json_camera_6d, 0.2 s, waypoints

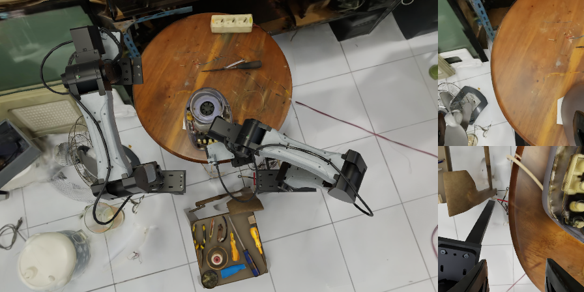R 55 21 980, -9 19 98, -27 -95 16, 44. L -269 -211 856, 0 -30 95, 100 -1 -1, 98. Camera 1104, 0 -19 -98
{"right": {"position": [0.055, 0.021, 0.980], "rotation": [-0.960, 0.247, -0.132, -0.266, -0.950, 0.160], "gripper": 0.044}, "left": {"position": [-0.269, -0.211, 0.856], "rotation": [-0.011, -0.954, -0.300, 1.000, -0.010, -0.005], "gripper": 0.098}}

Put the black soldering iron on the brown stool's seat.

{"right": {"position": [0.094, -0.105, 0.964], "rotation": [-0.972, -0.230, -0.048, 0.217, -0.957, 0.192], "gripper": 0.045}, "left": {"position": [-0.268, -0.211, 0.856], "rotation": [0.005, -0.955, -0.297, 1.000, 0.006, -0.003], "gripper": 0.098}}
